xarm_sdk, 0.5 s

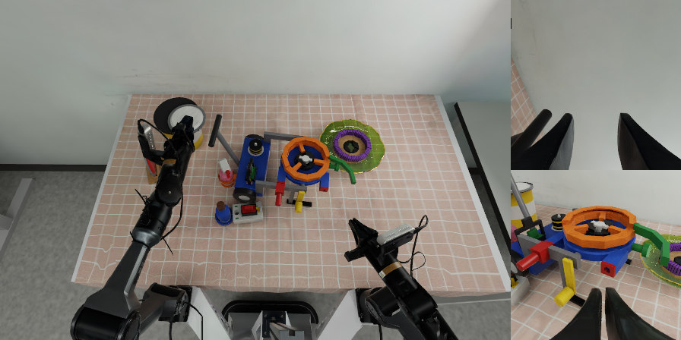R 182 -213 215, 88 39 -27, 40 -91 0, 3. L 409 230 354, 99 -11 -12, 10 -18 98, 31. Camera -42 36 947, 47 2 -88, 1 -100 -2
right.set_servo_cartesian([182.1, -212.6, 215.2, 179.7, -74.2, 24.1])
right.set_gripper_position(23)
left.set_servo_cartesian([408.5, 230.3, 354.2, 96.9, -9.4, 82.7])
left.set_gripper_position(260)

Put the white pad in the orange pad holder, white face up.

right.set_gripper_position(29)
left.set_servo_cartesian([442.3, 256.7, 298.1, 99.1, -7.2, 91.3])
left.set_gripper_position(248)
